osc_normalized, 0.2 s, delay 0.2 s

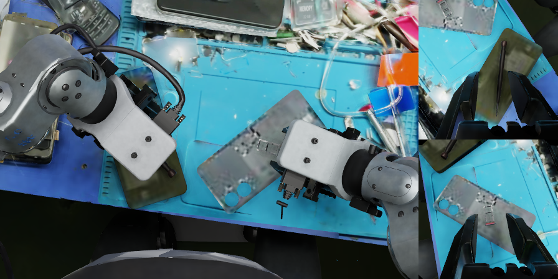R 156 -99 47, 22 59 -78, 93 -37 -2, 34. L 169 62 65, -29 -39 -87, -75 66 -5, 35. Camera 153 5 697, 2 -2 -100, 2 -100 2

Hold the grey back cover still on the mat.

[0.005, 0.001, 0.002, 0.002, -0.003, 0.000, 0.18, -0.003, 0.008, -0.002, -0.003, 0.010, 0.013, 0.16]
